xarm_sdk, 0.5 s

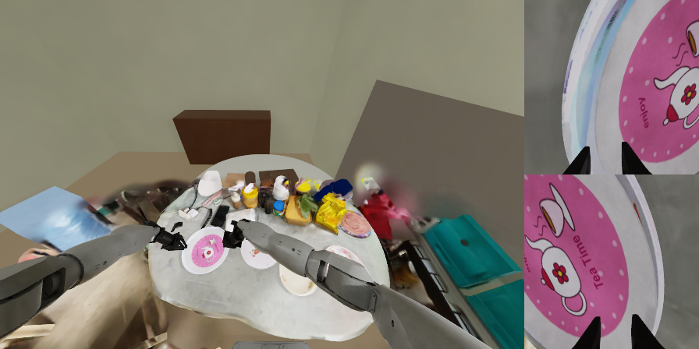R 518 258 66, 0 54 -84, 2 -84 -54, 19. L 512 489 56, -1 -53 -85, -1 -85 53, 19. Base. Camera 155 59 880, 77 0 -64, 1 -100 0
right.set_servo_cartesian([518.0, 258.3, 66.4, -147.5, -0.6, 0.8])
right.set_gripper_position(177)
left.set_servo_cartesian([511.5, 489.3, 56.5, 147.8, 0.0, -0.6])
left.set_gripper_position(178)
base.move(0.0, 0.0, 0.0)

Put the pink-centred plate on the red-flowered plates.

right.set_servo_cartesian([512.5, 253.6, 69.1, -147.7, -0.5, 0.9])
right.set_gripper_position(187)
left.set_servo_cartesian([511.8, 483.6, 47.1, 147.8, 0.0, -0.5])
left.set_gripper_position(189)
